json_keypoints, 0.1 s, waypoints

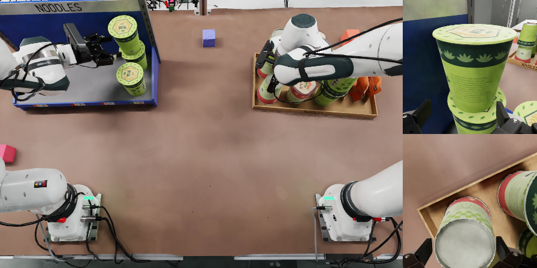R 479 -285 103, 0 0 -100, 87 -49 0, 90. L 590 363 216, 50 -80 -35, -85 -53 -1, 90. Camera -91 13 1034, 35 1 -94, 0 -100 -1
{"right": {"points": [479.5, -284.7, 223.1, 431.0, -258.0, 103.3, 526.9, -311.5, 103.0]}, "left": {"points": [530.6, 458.3, 257.4, 544.0, 333.9, 215.7, 636.9, 391.9, 216.4]}}

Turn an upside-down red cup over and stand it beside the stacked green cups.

{"right": {"points": [481.9, -281.9, 221.2, 433.8, -254.7, 101.4, 529.1, -309.2, 101.0]}, "left": {"points": [515.7, 467.5, 273.0, 529.7, 342.6, 232.7, 622.6, 401.1, 233.3]}}
